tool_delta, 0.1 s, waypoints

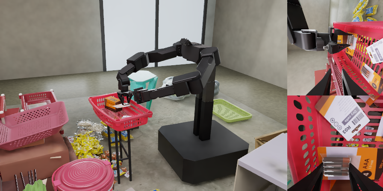R -135 715 1791, 5 100 -8, -84 0 -54, 45. L -64 603 1645, -47 31 83, 22 95 -23, 19. Camera 797, 0 34 94, 100 0 0

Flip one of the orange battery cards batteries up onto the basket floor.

R482501539500491502490 L498501495500499500501
